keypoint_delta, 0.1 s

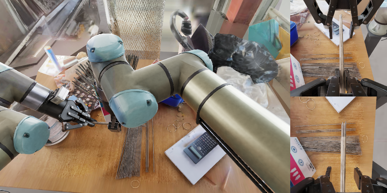R -93 485 274, -4 100 0, -7 0 -100, 45. L -199 497 282, 66 75 -5, -7 0 -100, 11. Camera 789, 0 77 63, 100 0 0

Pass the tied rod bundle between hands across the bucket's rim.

R518478498499500495500500504 L498500500500500512499500490
